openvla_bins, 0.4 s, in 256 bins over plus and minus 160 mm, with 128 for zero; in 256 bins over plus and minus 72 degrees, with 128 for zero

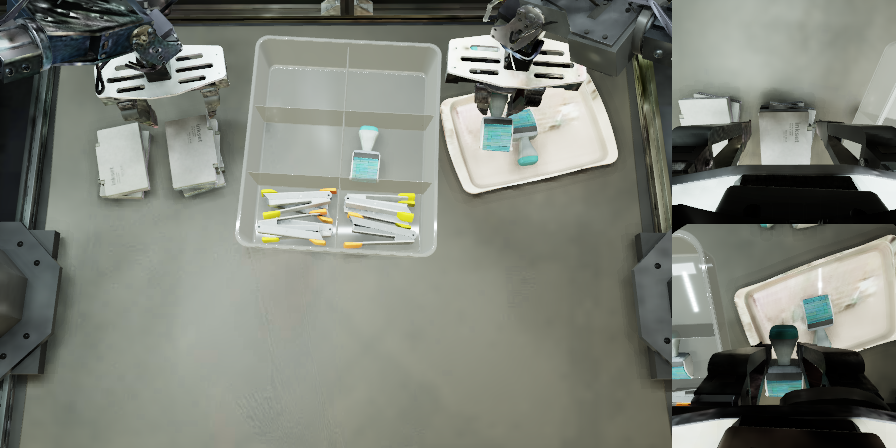R 204 -147 818, 6 27 96, 99 8 -8, 23. L -204 -143 853, 2 24 97, 98 -18 3, 64. Camera 850, -1 -26 -97

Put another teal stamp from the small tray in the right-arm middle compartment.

65 138 126 128 129 126 0 128 128 128 128 128 128 255
